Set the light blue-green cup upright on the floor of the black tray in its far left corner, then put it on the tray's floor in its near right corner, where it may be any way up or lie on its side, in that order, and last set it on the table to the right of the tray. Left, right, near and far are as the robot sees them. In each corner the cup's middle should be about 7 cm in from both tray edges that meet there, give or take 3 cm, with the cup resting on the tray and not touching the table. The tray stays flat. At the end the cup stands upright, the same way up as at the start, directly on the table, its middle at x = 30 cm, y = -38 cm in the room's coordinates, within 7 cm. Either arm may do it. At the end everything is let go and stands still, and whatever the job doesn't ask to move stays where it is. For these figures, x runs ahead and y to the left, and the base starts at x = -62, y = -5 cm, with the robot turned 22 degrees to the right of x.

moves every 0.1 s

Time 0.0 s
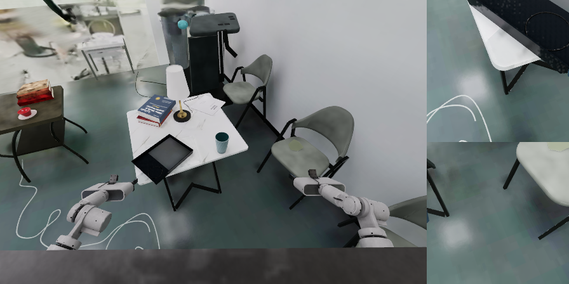C547 R605690371499567574600501501095e608638242 L394693367499568574600499502094e392638238 E500547

L506498495502501501500
R501502499 L509497489503502501500
R501502499 L519495478506504501500
L527492471509505500500
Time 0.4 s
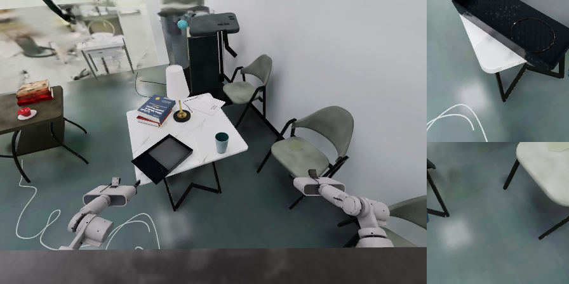C547 R605690371499567574600501501095e608638242 L401690362502561579600500498094e396638230 E500547

L531493467510505499500
L531491468510505500500
L523494475507504500500
L514498482504503500500e505494478
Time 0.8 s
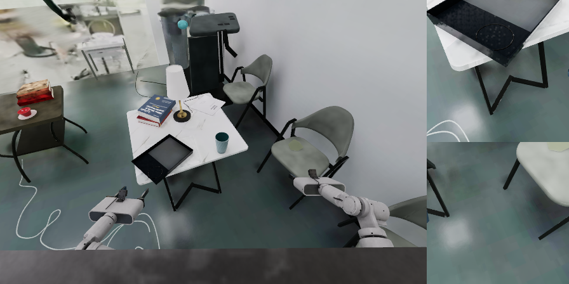C547 R605690371499567574600501501095e608638242 L413686351508551586600500491094e404636214 E500547

L505500490
L500501496
L498502498
L498502498
L498502498
L498502498
L499501498
hold
B504498495
B509496489
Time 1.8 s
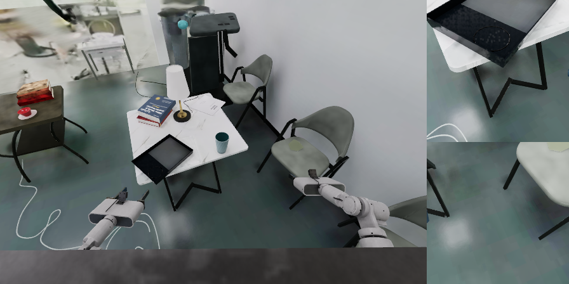C547 R605690371499567574600501500095e608638242 L414686350509549586599500490094e404635213 E500547

B513494484
B516492482
B517492480
B518492480
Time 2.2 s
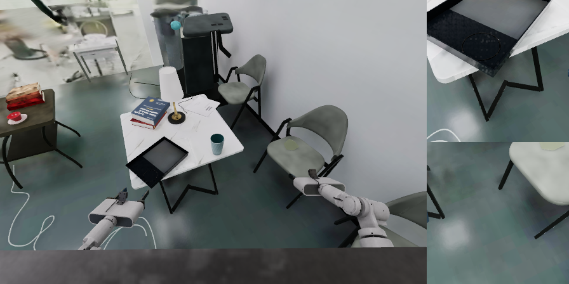C548 R607692371498567574600501502095e611640243 L416688347507550587600500492094e408638209 E500547

B518492480
B518492479
B518492480
B517492480
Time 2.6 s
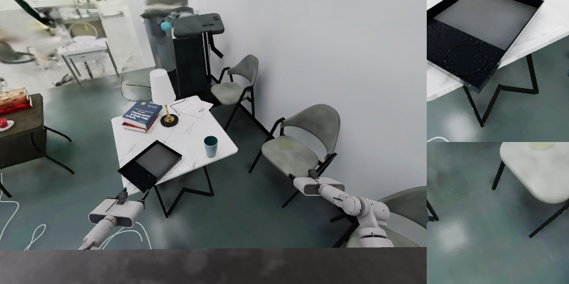C549 R610694368499567574600501500095e612643240 L418690349509550586599500490094e407640211 E500547

B517492480
B517492479
B517492479
B518492479
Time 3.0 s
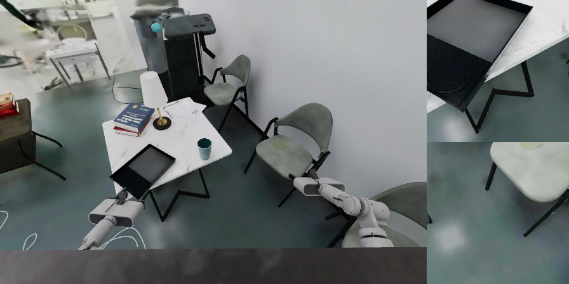C548 R607695368500567574600501500095e608643239 L416691349509550586599500489094e404640211 E500547

B518492480
B518492480
B517492480
B517492480
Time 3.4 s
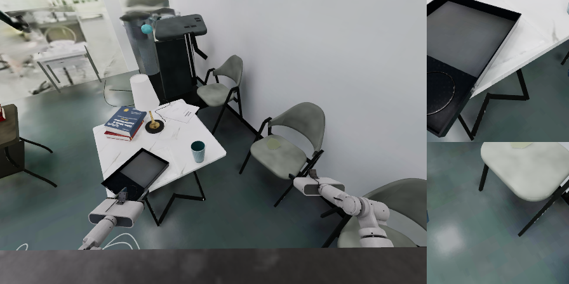C547 R605690368498567574600501501095e608638239 L414686346508550587600500491094e405636208 E500547

B517492480
B517492479
B518492479
B518492479
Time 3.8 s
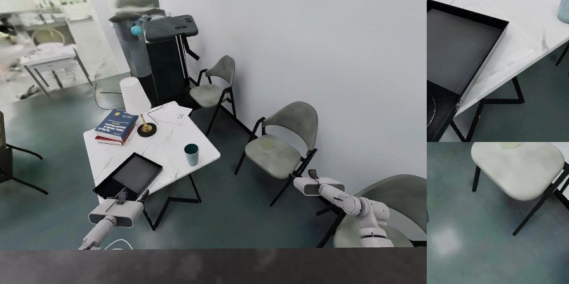C548 R606692370499567574600501500095e608640242 L415688350509550586599500490094e404637212 E500547

B518492479
B518492480
B517492480
B517492480
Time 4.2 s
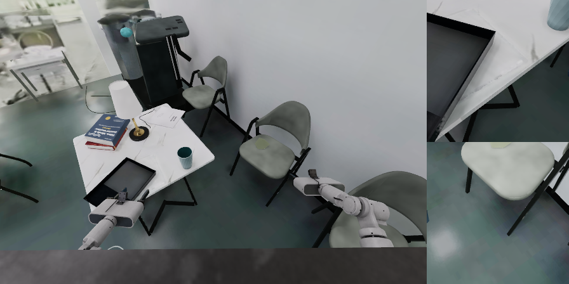C548 R606691374499567574600501501095e608639246 L415687353508550586600500490094e405636215 E500547

B517492480
B517492480
B518492480
B518492479
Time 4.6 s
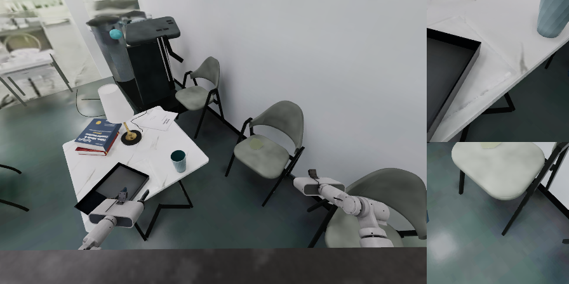C549 R604694366500567574600501500095e605642237 L413690347509550586599500489094e401639210 E500547

B518492479
B518492479
B517492479
B517492480
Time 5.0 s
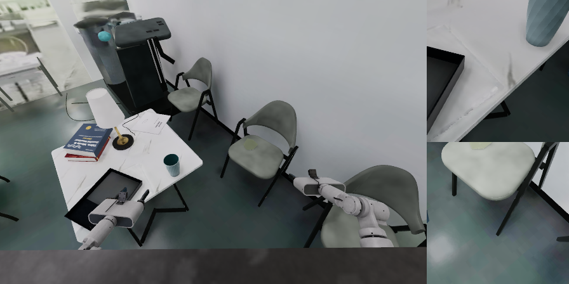C548 R606692370499567574600501501095e608640241 L415688349509550586599500490094e404638212 E500547

B517492480
B517492480
B518492480
B518492480
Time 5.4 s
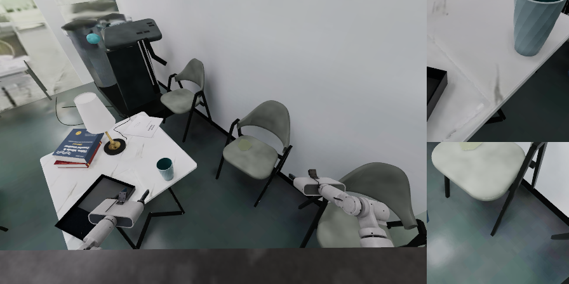C548 R606692367499567574600501500095e608641238 L415688347509550586599500489094e404638210 E500547

B518492479
B518492479
B517492480
B517492480
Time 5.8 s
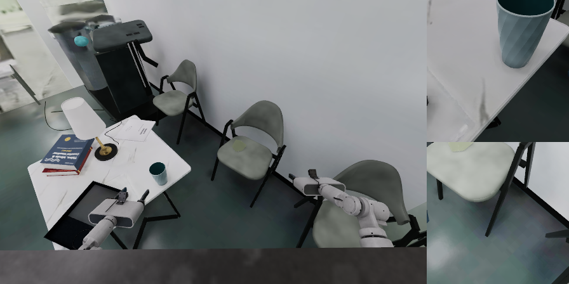C548 R605693369499567574600501501095e608641240 L414689347508550586600500490094e404638209 E500547

B517493480
B518493480
B518493479
B513494485
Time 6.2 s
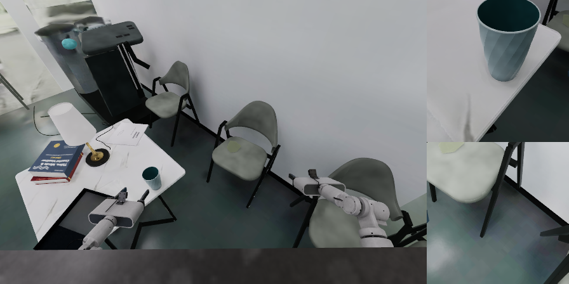C548 R604690367499567574600501500095e606638239 L413686347509550586599500490094e402635209 E500547

B509496490
B504498495
hold
hold
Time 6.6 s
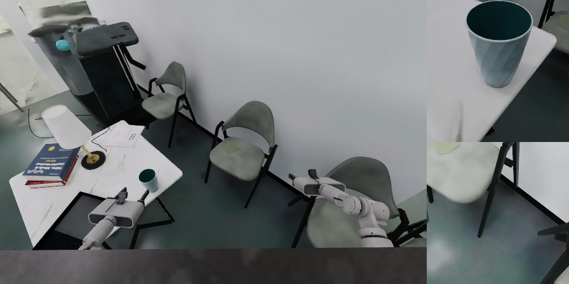C548 R605693367500567574600501500095e607641238 L414689348509550586599500489094e402639211 E500547

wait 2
L501505507499500500500
L502511514497500500500
L504521528494499500500
L506530538492499500500
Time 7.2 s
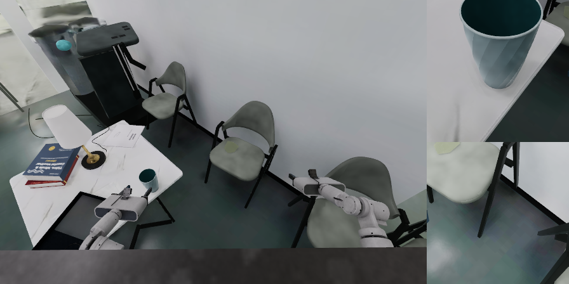C548 R605693367500567574600501500095e607641238 L415696355509555583599500490094e402641220 E500547

L506528541493500500500e495507554
L505525538494500501500e495503551
L502518530496500501500
L501512523498500501500
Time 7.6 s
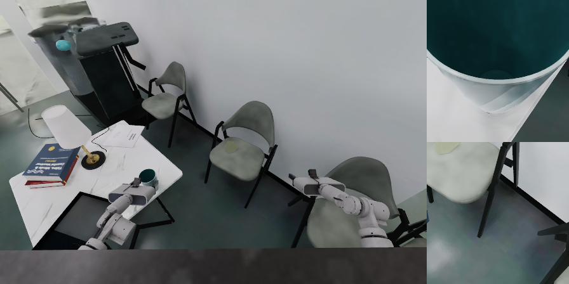C548 R605693367500567574600501500095e607641238 L417706369508562578599500490094e402642239 E500547

L502509518498500501500
L502509515
L501504509
L500501503e495500504
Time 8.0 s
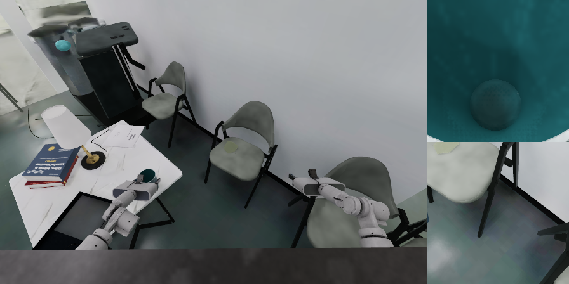C548 R605693367500567574600501500095e607641238 L417709374508563577600500490094e403641246 E500547

Le494500502
hold
hold
hold
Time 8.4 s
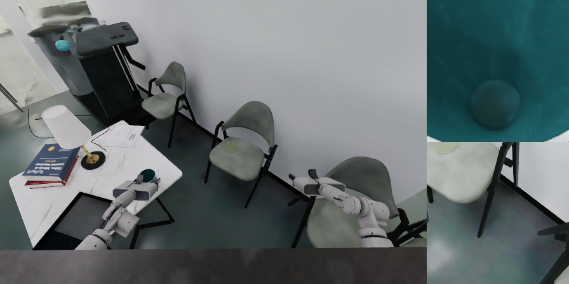C548 R605693367500567574600501500095e607641238 L417709374507563577600500490094e402641246 E500547

L500500500499500500494
L500500500499500500494
L500500499500500500489
L500499500500500500489
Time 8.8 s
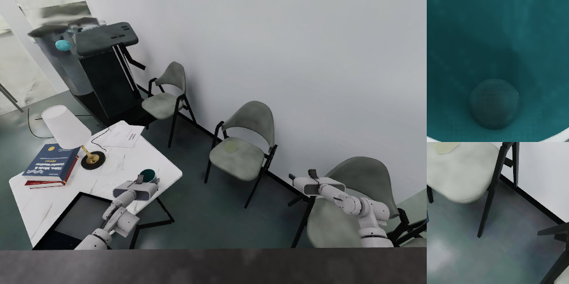C548 R605693367500567574600501500095e607641238 L417709374508564577599500490083e401641246 E500547

L500500500500500500489
L500500500500500500489
L500492500500500499489e488500500
L500482500500500499494e484500499
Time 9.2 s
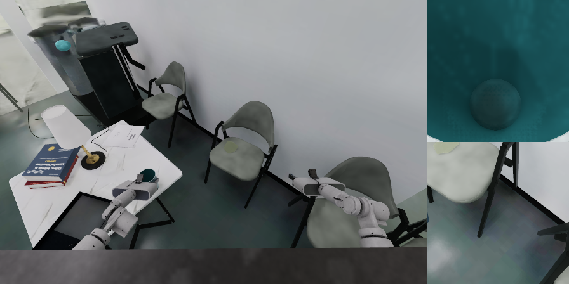C548 R605693367500567574600501500095e607641238 L417707374508564577600499490080e399641245 E500547

L495471497499500501494
L492462494499498501494
L479473484500495500504
L467487474500492500500
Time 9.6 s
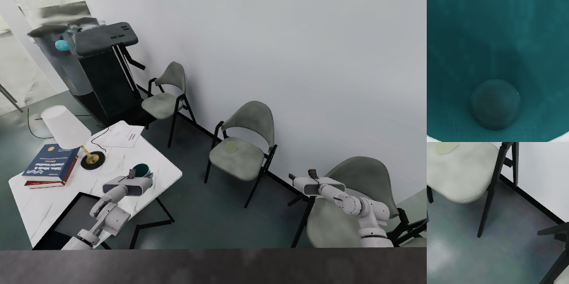C548 R605693367500567574600501500095e607641238 L412694370504564577600499495080e394642240 E500547

L457498466499489500500
L453500464500488500500
L451502462500488500500
L452501462500488500500
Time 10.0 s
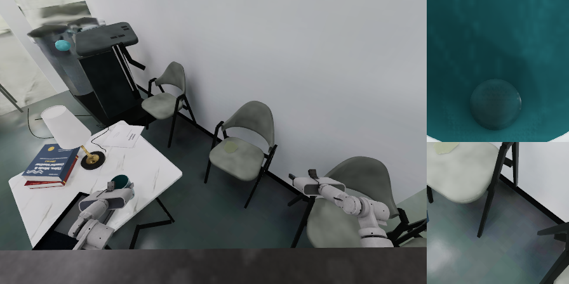C548 R605693367500567574600501500095e607641238 L391695355490564576599499513080e393641225 E500547

L452501463499488500500
L452501463499488500500
L452500463500488500500
L452500463500488501500
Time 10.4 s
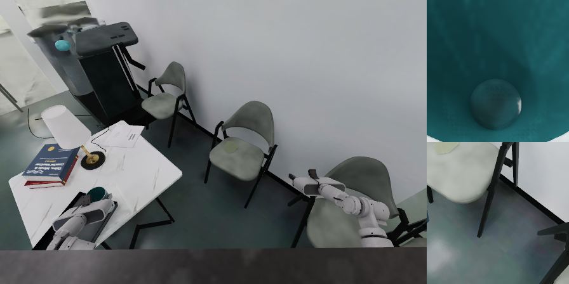C548 R605693367500567574600501500095e607641238 L370695339477565573595499531080e394639212 E500547

L452501463500488501500
L453501463500488500500
L452501462500488500500
L452500462500488500500
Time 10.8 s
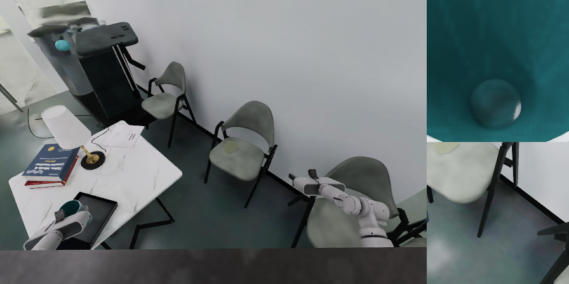C548 R605693367500567574600501500095e607641238 L350695324464565567588500547080e394635203 E500547

L452500463500488500500
L452500463500488500500
L457501466499489500500
L461502470499490500500
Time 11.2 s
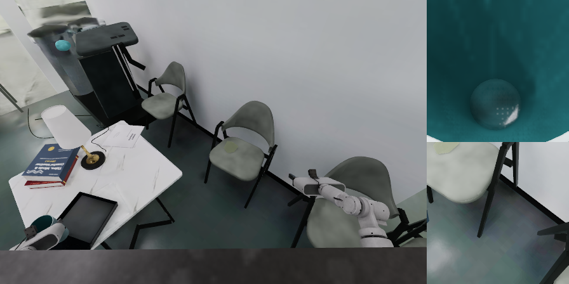C548 R605693367500567574600501500095e607641238 L331695309453565560579499562080e394633198 E500547

L475507481500494500500
L487512490500497500500
L495508496
L498501500
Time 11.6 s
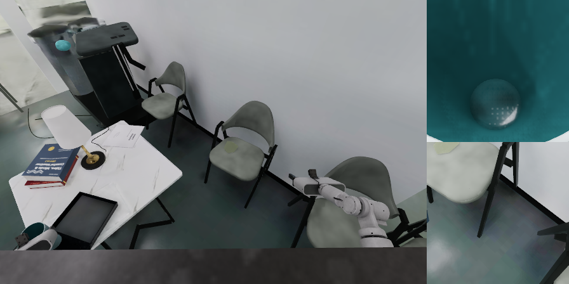C548 R605693367500567574600501500095e607641238 L325699305451566557576500565080e394632197 E500547

L500500500
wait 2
L500505500
L500511500500500501500
L500514500
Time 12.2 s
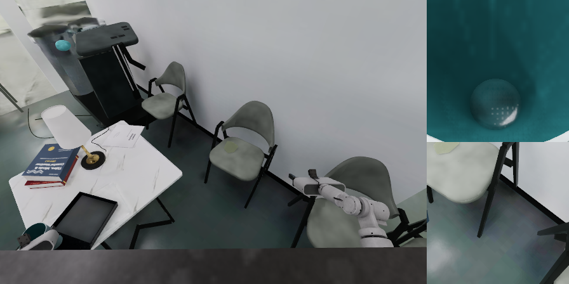C548 R605693367500567574600501500095e607641238 L325702305450565558576500565080e395633199 E500547

L500514501501500501500
L500511500
L501509500
L500505500500500500514
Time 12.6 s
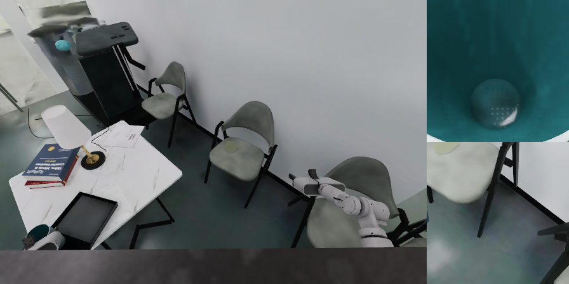C548 R605693367500567574600501500095e607641238 L325706305450564558576500565083e398634201 E500547

L500501501500500500514
L500500500500500500508
hold
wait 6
L500500500500500500494
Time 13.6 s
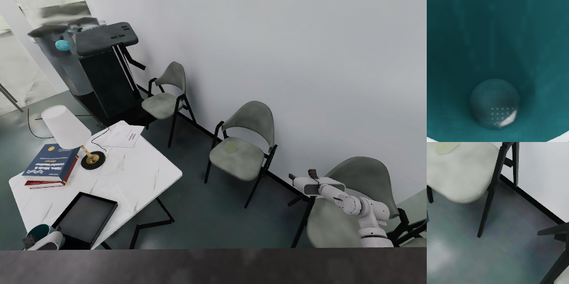C548 R605693367500567574600501500095e607641238 L325706306450564559576500565092e398634201 E500547

L500500500500500500494
L500500500500500500489
L500500500500500500489
L500500500500500500489
